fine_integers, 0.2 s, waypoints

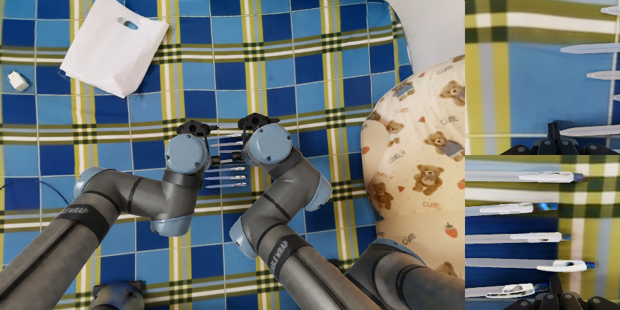R 416 -126 16, 1 0 -100, 0 -100 0, 0. L 408 34 16, 0 0 -100, 0 -100 0, 0. Camera 355 -28 734, 10 -6 -99, -9 -100 5
41637,-12650,1648,-31390,11,-156,36,40773,3389,1614,-31404,-34,-46,34

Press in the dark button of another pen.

41588,-12205,1554,-31397,7,-116,14,40727,3383,1605,-31402,-27,-41,44
